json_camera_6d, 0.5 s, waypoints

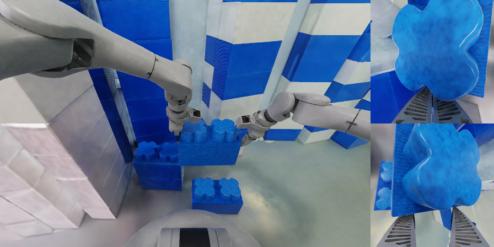R 274 69 781, -20 40 89, -2 -91 41, 91. L -45 50 768, -8 46 88, 2 89 -46, 0. Base. Camera 1052, 0 -78 -62
{"right": {"position": [0.274, 0.069, 0.781], "rotation": [-0.979, -0.061, -0.193, -0.024, -0.913, 0.408], "gripper": 0.091}, "left": {"position": [-0.045, 0.050, 0.768], "rotation": [0.996, 0.019, 0.083, 0.021, 0.888, -0.459], "gripper": 0.000}, "base": [0.000, 0.000, 0.000]}

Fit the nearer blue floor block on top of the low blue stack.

{"right": {"position": [0.265, 0.065, 0.778], "rotation": [-0.976, -0.057, -0.211, -0.033, -0.915, 0.402], "gripper": 0.090}, "left": {"position": [-0.037, 0.052, 0.766], "rotation": [0.998, 0.019, 0.065, 0.014, 0.886, -0.464], "gripper": 0.000}, "base": [0.014, 0.005, 0.009]}
